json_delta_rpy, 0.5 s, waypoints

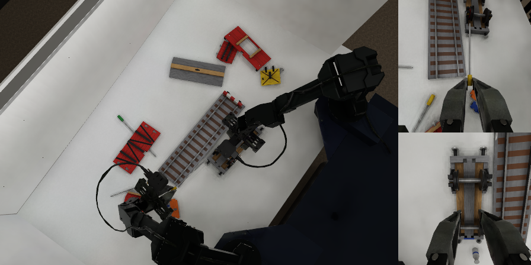R 212 -14 60, 2 17 -98, 99 -12 0, 32. L 293 255 62, -26 -60 -75, -97 16 21, 8. Camera 177 251 1280, 13 -17 -98, -80 -60 0

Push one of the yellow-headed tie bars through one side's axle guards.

{"right": {"position": {"x": 0.2, "y": -0.2, "z": -0.1}, "grip": 0.44}, "left": {"position": {"x": -12.5, "y": -23.8, "z": -12.3}, "rotation": {"roll": 0.4, "pitch": 1.9, "yaw": 2.3}, "grip": 0.00}}
